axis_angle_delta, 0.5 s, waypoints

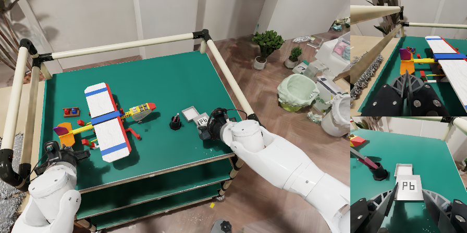R 622 -226 39, 72 18 -67, 26 -97 2, 61. L 585 265 109, 81 13 -57, 16 -99 0, 0. Camera 183 14 767, 56 -15 -82, -24 -97 1

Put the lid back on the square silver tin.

right position: 5.5 3.4 -0.1; rotation: -0.46 -0.88 -0.11 8.7; gripper: 2.0
left rotation: -0.51 -0.36 0.78 0.1
